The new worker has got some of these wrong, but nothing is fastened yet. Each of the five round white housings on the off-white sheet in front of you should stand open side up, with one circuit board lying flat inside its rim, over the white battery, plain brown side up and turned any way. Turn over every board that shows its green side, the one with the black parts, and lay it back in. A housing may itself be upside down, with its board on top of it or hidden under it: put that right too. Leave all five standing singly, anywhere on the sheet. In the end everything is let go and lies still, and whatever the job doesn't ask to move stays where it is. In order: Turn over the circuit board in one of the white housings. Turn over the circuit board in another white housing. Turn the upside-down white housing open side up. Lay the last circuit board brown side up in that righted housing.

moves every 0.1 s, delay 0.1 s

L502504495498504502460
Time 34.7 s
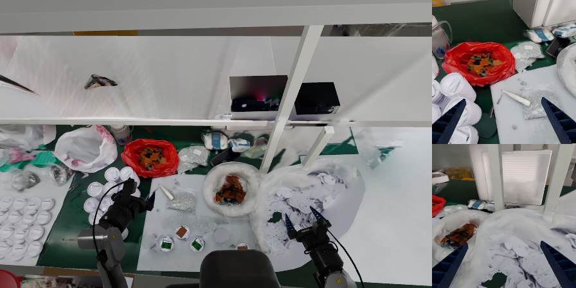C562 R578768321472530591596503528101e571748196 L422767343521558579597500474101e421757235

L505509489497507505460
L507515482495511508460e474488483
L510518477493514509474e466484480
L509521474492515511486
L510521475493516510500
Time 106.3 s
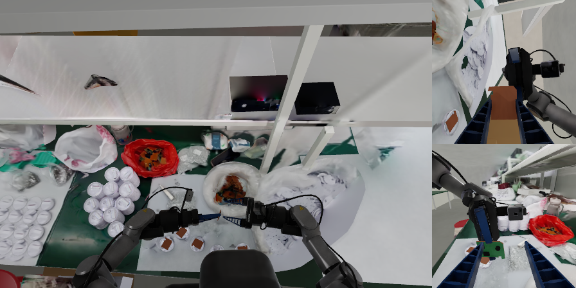C562 R506772323401500514514500599057e595744256 L501777317599510513512401488031e403738260

R510502499 L498514485511513511490
R509502499 L498514485511513510490
R509502499 L498514484511513510490
R509501499 L498515485512512511490
R506501499 L499514485512512511490
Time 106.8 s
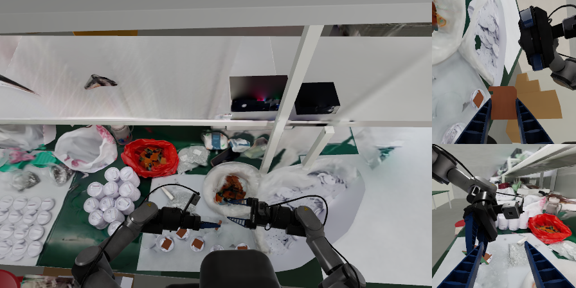C562 R510772323401500514514500599057e597743255 L500786308595531493526411462031e402733267

R503502499 L499514485512512510490
R501501499 L499514485513511510490e497493504
R501501500 L499514485513510510490
L500513485513510510490
L499514485514510511490
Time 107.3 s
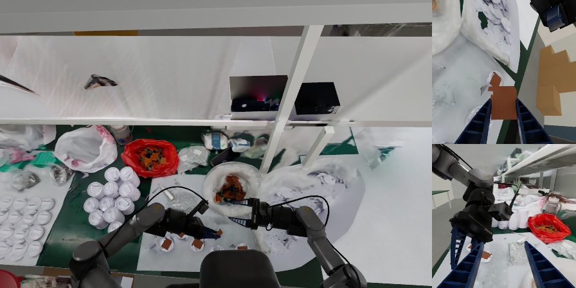C562 R511772322401500514514500599057e598743255 L499794300585551485531428438031e401728270

L499514485514509511490
L499515485514508511490
L499515485514508512490
L499515485514507512490
L500515487515506512490
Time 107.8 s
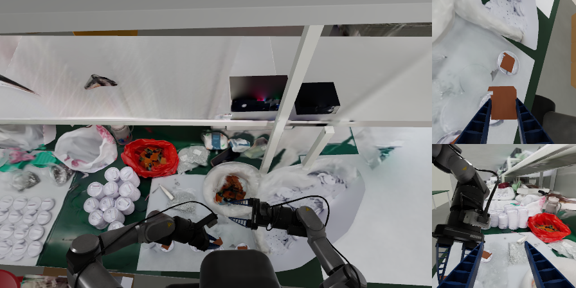C562 R511772322401500514514500599057e598743255 L499801294571569489534451420031e400722274

L500516487514506512490e505495509
L500513488514506513490e507506504
L501513489514505513490
L502511492513505513490
L502510493512503513490
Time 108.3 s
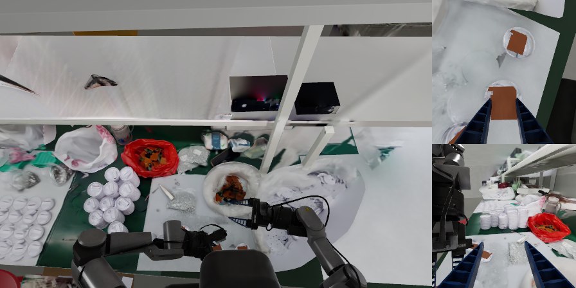C562 R511772322401500514514500599057e598743255 L497810289552586504535483408031e403721277

L504504497508502507490
L504504496504502504490
L499507499504501505490
L501505497503501503490
L501505497
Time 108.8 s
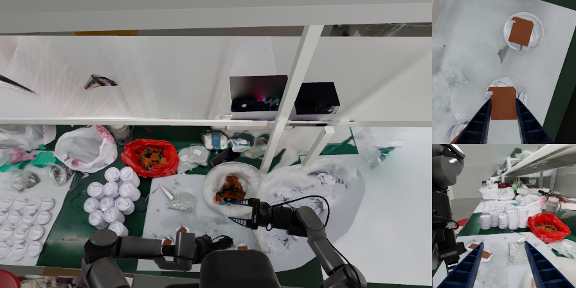C562 R511772322401500514514500599057e598743255 L498813289540590514534499406031e408728278

L501505498
L500505499
L500505499
L500506499
L501506499
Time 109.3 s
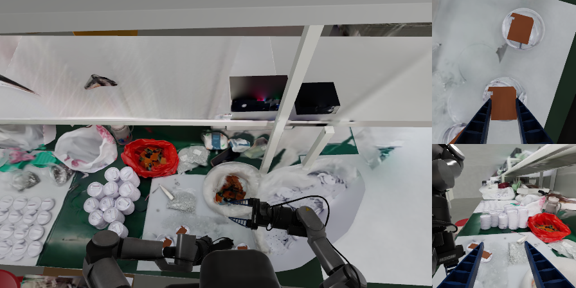C562 R511772322401500514514500599057e598743255 L498816288540591514533500406031e409729277

L501503499
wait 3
L500502499
L500503499
L500505499
L500505499
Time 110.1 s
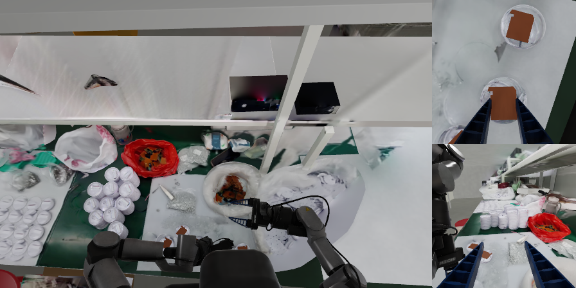C562 R511772322401500514514500599057e598743255 L498817288540591514533500406031e410730277

L500505499
L500505500
L500505500
L499504500
L500504500
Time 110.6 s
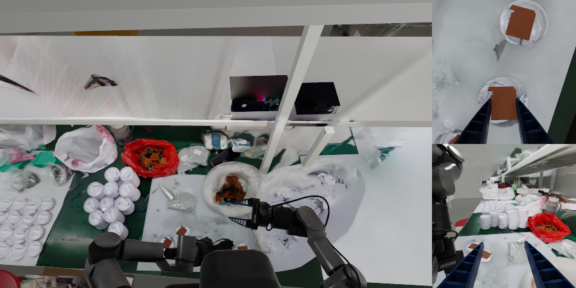C562 R511772322401500514514500599057e598743255 L498819288540591514533500406031e410731276

L500502500
hold
hold
hold
L500500500500500500514
L500500500500500500512
